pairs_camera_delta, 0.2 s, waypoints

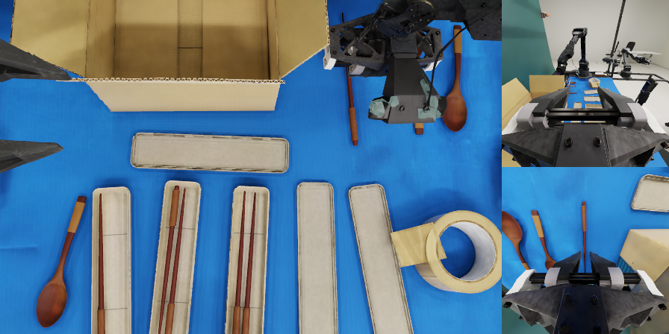R 160 -140 676, -13 20 97, -99 2 -14, 16. L -174 -50 399, 100 3 3, -2 97 -25, 61. Camera 681, 2 -21 -98

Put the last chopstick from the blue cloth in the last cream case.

R: position x=-1 y=-3 z=+3 rotation rx=+0.0 ry=-0.2 rz=-0.2 grip=+1 | L: position x=+0 y=+0 z=+0 rotation rx=-0.1 ry=+0.0 rz=+0.0
